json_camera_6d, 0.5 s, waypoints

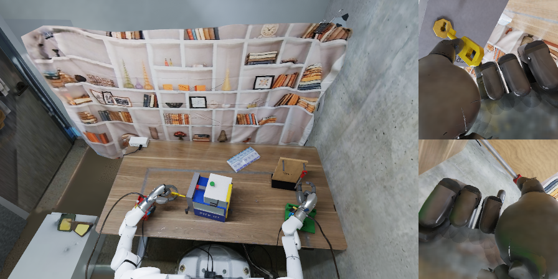R 558 257 1284, -7 -70 71, -100 6 -4, 26, tips -54 -138 237, -51 -172 236, -21 -135 138, -1 -137 134, 13 -143 127. L -186 321 1273, 95 24 21, 8 -80 59, 7, tips -57 157 213, -58 173 213, -33 154 123, -15 157 118, 1 164 112. Camera 1343, -1 -64 -77
{"right": {"position": [0.558, 0.257, 1.284], "rotation": [0.010, 0.708, 0.706, -0.997, 0.057, -0.044], "gripper": 0.026, "thumb": [-0.054, -0.138, 0.237], "index": [-0.051, -0.172, 0.236], "middle": [-0.021, -0.135, 0.138], "ring": [-0.001, -0.137, 0.134], "little": [0.013, -0.143, 0.127]}, "left": {"position": [-0.186, 0.321, 1.273], "rotation": [-0.315, 0.542, 0.779, 0.076, -0.804, 0.590], "gripper": 0.007, "thumb": [-0.057, 0.157, 0.213], "index": [-0.058, 0.173, 0.213], "middle": [-0.033, 0.154, 0.123], "ring": [-0.015, 0.157, 0.118], "little": [0.001, 0.164, 0.112]}}

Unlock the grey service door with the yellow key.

{"right": {"position": [0.558, 0.258, 1.284], "rotation": [0.011, 0.708, 0.706, -0.997, 0.058, -0.042], "gripper": 0.028, "thumb": [-0.054, -0.139, 0.237], "index": [-0.051, -0.172, 0.236], "middle": [-0.021, -0.135, 0.138], "ring": [-0.001, -0.137, 0.134], "little": [0.013, -0.143, 0.127]}, "left": {"position": [-0.169, 0.324, 1.270], "rotation": [-0.316, 0.543, 0.778, 0.080, -0.802, 0.592], "gripper": 0.000, "thumb": [-0.056, 0.157, 0.213], "index": [-0.058, 0.173, 0.213], "middle": [-0.033, 0.154, 0.123], "ring": [-0.015, 0.157, 0.118], "little": [0.001, 0.164, 0.112]}}
